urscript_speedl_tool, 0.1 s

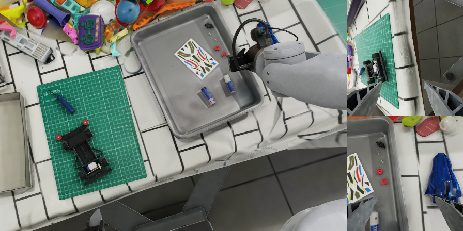R 184 1036 398, -12 88 46, 97 0 25, 76. L -175 1061 -1, -9 67 74, 8 74 -66, 58. Camera 1105, 0 97 23, 100 0 0

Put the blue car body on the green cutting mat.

speedl(in_tool([0.017, 0.069, 0.003, -0.03, 0.01, 0.03]), a=5) # right
rq_move(6) # right
speedl(in_tool([0.000, 0.000, 0.000, 0.00, 0.00, 0.00]), a=5) # left
rq_move(66) # left
